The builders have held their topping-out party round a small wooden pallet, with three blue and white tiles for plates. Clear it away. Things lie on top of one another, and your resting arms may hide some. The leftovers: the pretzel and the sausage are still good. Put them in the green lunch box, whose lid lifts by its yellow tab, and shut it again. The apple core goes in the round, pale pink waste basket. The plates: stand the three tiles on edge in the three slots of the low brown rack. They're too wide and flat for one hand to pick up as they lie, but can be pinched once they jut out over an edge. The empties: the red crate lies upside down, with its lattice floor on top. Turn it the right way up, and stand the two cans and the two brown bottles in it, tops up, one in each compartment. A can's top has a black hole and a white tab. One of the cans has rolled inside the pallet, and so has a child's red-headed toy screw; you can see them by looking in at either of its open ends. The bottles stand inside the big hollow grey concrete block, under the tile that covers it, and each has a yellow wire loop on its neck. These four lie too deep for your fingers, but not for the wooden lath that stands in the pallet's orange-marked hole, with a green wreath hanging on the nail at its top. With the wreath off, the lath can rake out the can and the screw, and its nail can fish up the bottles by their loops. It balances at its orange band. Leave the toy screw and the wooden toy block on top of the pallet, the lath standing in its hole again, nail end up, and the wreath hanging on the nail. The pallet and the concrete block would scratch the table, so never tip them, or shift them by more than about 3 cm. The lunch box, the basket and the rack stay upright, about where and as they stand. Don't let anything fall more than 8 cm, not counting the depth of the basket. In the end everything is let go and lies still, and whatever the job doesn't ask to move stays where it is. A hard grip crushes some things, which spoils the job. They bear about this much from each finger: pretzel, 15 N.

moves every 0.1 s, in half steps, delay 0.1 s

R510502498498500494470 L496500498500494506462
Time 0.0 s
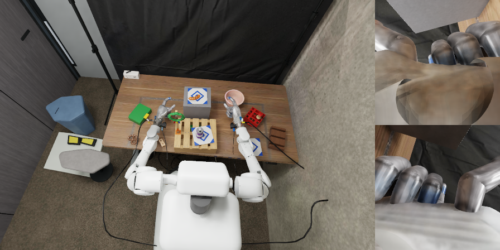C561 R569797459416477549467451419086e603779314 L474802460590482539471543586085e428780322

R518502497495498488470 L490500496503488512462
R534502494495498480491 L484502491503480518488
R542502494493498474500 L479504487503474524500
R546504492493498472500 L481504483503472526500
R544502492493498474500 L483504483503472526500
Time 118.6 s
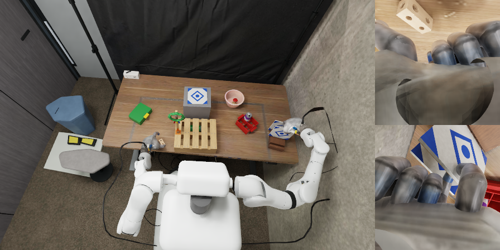C561 R668806409501600501471501404004e636746295 L452829398543586526449500586085e430773260

R502518500
R502518498
R500514498
R500514498
R500516500
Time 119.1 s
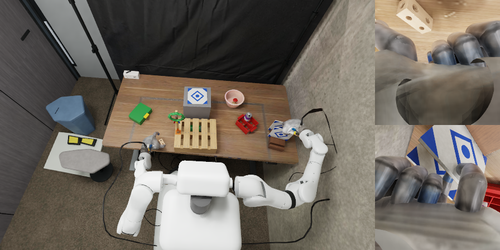C561 R668809409501600501471501404004e635746296 L452829398543586526449500586085e430773260

R502518500
R500516498
R500508498
R500504500
R500504500
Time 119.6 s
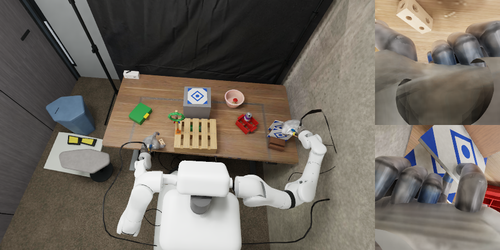C561 R668811410501600501471501404004e635747296 L452829398543586526449500586085e430773260

hold
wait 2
R502502498500500500528
R502502498500500500528
R500502498500500500516
hold
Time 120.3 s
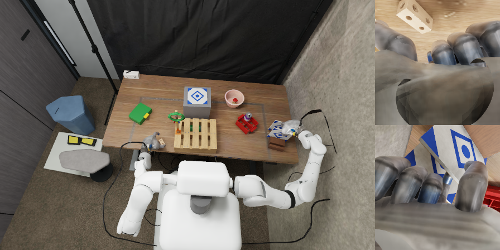C561 R669812410501600501471501404028e635747296 L452829398543586526449500586085e430773260

hold
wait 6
L502516500
L502530500
L502540498
L502534500
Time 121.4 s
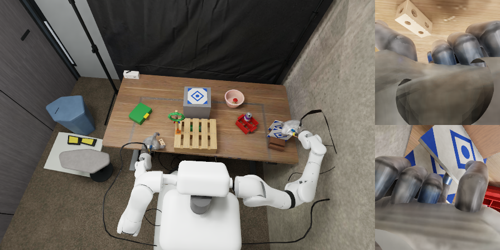C561 R668812409501600501471501404028e635747296 L451834397543586527449499586085e431774260

L502528500
L502522502
L502518500
L502516500
L504518500
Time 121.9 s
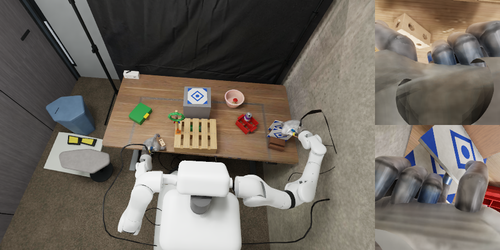C561 R668812409501600501471501404028e635747296 L451839398543586526449499586085e431775262

L504518500
L504514500
L502506500
hold
hold
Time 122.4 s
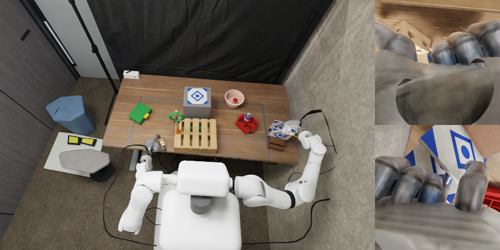C561 R668812409501600501471501404028e635747296 L452841397543586526449500586085e431775262

hold
L502502502500500502460
L502502502500500502460
L502502500500500500460
L498500500500500500460
L498500500500500500460
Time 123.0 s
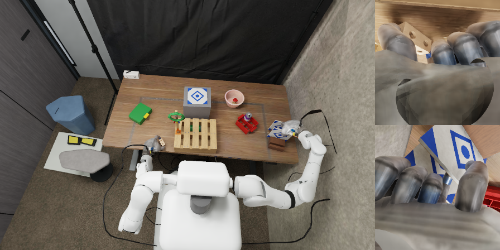C561 R668812409501600501471501404028e635747296 L452841398543586526449499586056e431775262

L498500500500500500460
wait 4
R500476500 L500492500
R500452500 L500482500
R483432513490504502500 L500466500
R463428522478508507500 L500458502
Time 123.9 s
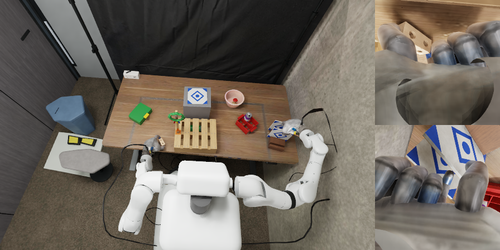C561 R666803410497600495468495405028e636744299 L452837398543586526449500586056e431775262

R448444535472508509500 L504454510500502500490
R444466539471510511500 L511454516500504498490
R442480537467512512500 L517458529500508496490
R440478537467512514500 L522464541500510496490
R438472541469512516500 L522466549502510496490
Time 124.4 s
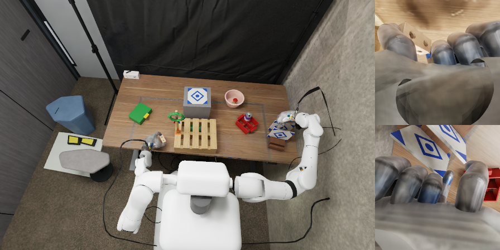C561 R653796416486594470462467414028e635739314 L455829402547586522453503588056e429776265

R434474543471512515500 L526466549502510496490
R434472545473512517500 L528472545502512496490
R434472543475514519500e476458587 L528472545502514496490
R457480530485512513500e490456551 L518482531502510498490
R469488522484512509500 L518480531502510500490
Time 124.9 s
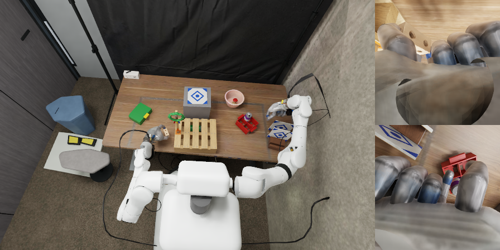C561 R636791426467581452460442429028e629734336 L461822412552584518463504593056e426779277

R453490522481516517500 L524482531502512500490
R459488522485512513500 L519482529504510500490
R463490520486514511500 L517484527504512500490
R449490524487518519500 L519486529502514500490
R457492520491514514500 L515486527502512502490
